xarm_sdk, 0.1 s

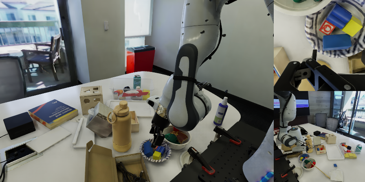R 402 87 95, 22 12 -97, -76 64 -9, 79. Camera 31 519 634, 67 -59 -46, -65 -76 3
arm.set_servo_cartesian([402.5, 86.8, 94.9, -174.4, 13.4, -128.6])
arm.set_gripper_position(758)

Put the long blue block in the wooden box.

arm.set_servo_cartesian([402.5, 86.8, 90.9, -174.0, 13.3, -128.2])
arm.set_gripper_position(755)
